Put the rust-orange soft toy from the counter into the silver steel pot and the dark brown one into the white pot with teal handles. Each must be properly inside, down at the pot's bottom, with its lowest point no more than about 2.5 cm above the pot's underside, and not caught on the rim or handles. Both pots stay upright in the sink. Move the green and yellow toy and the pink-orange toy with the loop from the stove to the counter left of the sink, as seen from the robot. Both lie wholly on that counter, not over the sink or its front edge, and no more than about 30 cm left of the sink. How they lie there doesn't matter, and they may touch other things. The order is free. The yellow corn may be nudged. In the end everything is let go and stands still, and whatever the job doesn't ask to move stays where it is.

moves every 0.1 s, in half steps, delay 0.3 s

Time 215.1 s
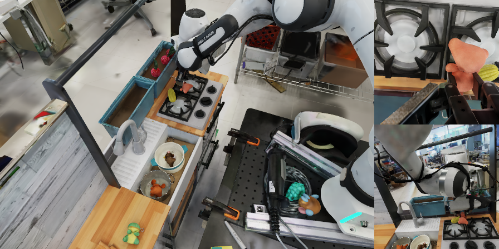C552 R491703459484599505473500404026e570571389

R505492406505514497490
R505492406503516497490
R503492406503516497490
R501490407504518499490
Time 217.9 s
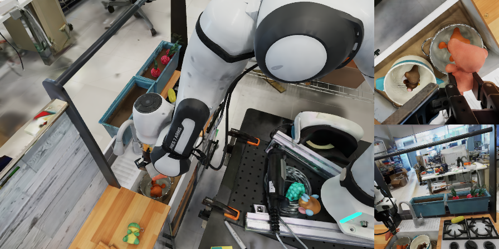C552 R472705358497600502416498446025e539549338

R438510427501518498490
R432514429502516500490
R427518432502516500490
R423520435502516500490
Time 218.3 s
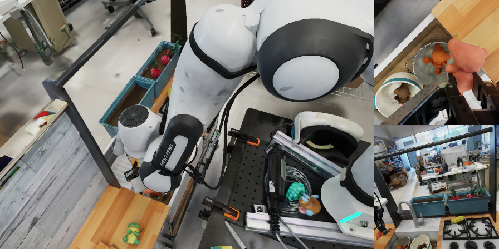C552 R466703346498600501410499456025e537549330

R420520438502514500490
R416524439502514500490
R414528439502512500490
R417540441502512500490
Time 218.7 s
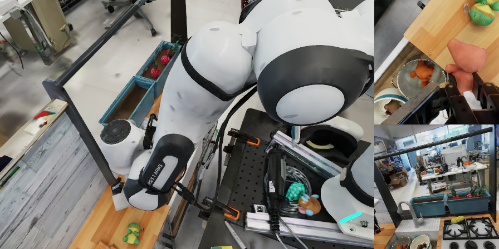C552 R457703332500600500406499465025e535553322

R420548444502510500490
R437546463502506501490
R446556475
R457560484
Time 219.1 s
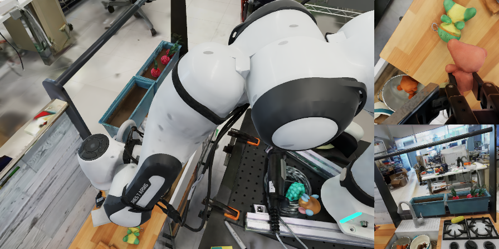C552 R449704323501600499404500471025e532558318

R462560489
R467550492
R472546495
R477540498
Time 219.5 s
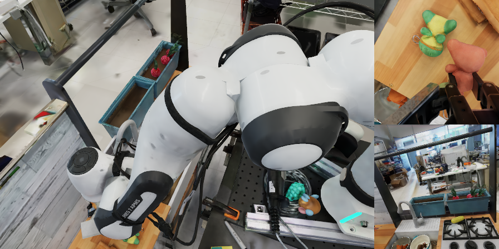C552 R444711318501600498404500473025e530566316

R481538499
R483536498
R483532498
R483532498
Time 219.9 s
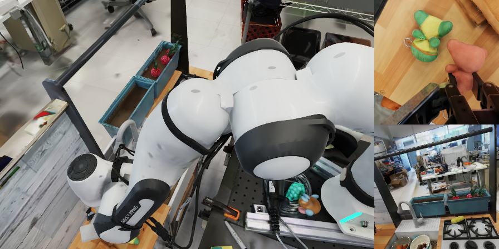C552 R442715318501600498404500473025e528571315

R484532500
R485532500
R485526500
R485522500
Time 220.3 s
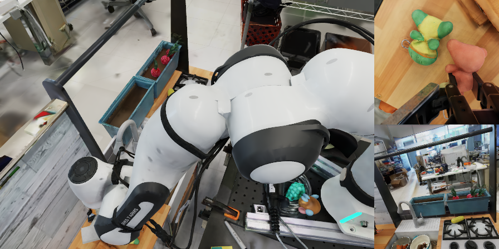C552 R442718318501600498404500473025e528573315

R485516500
R485514500
R485514500
R485514500
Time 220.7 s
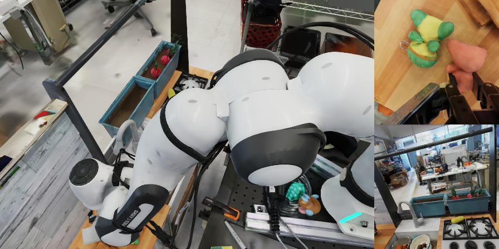C552 R442720318501600498404500473024e528575315

R487514499
R492510500
R496506499
hold
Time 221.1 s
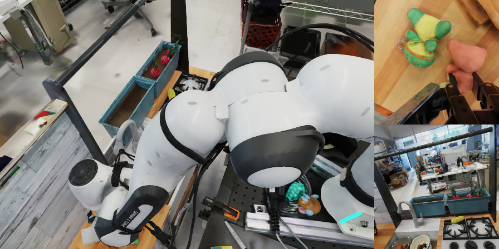C552 R441720318500600499404500473024e527576315

hold
hold
hold
hold
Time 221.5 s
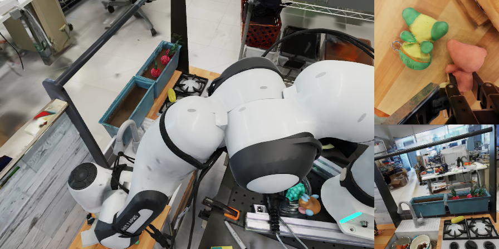C552 R440722318500600500404500472024e527578314

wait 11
R502498500500502498540
R502496500500502498540
R500496500500500498540
R502494500500500498540
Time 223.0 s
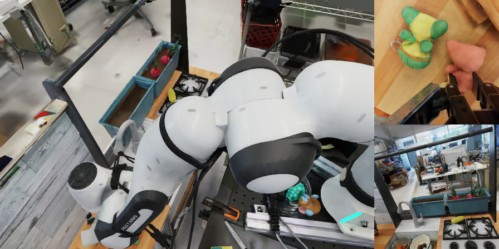C552 R440722318500600500404500473024e527578314

R502482500500500498540
R502468500500500498539
R504442499500500498530
R508422500500500498522
